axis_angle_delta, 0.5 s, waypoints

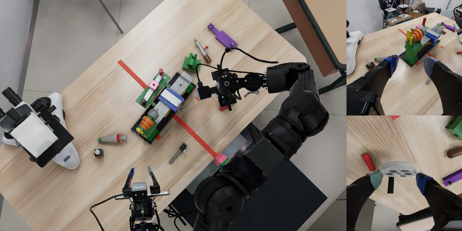R 244 -178 68, 14 -15 -98, 86 -47 20, 58. L 215 238 218, 75 -61 -26, -63 -78 0, 44. Camera 67 239 1402, 17 -16 -97, -69 -72 0

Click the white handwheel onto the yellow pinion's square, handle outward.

right position: -1.3 6.5 0.7; rotation: 0.70 -0.36 -0.62 32.9; gripper: 4.6
left position: 0.0 0.0 0.0; rotation: 0.66 -0.74 -0.11 0.1; gripper: 4.4
